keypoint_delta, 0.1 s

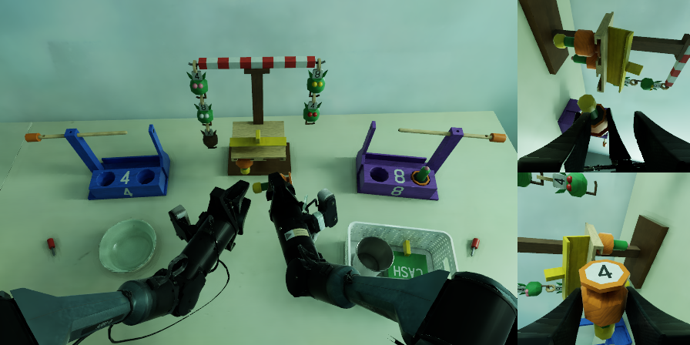R 29 606 376, -20 24 95, 20 96 -20, 42. L -43 576 337, 46 15 88, -3 -98 18, 45. Camera 766, -1 83 56, 100 2 0

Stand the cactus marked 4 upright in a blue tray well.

R491482507518499501496481506 L500500500500505499500496501
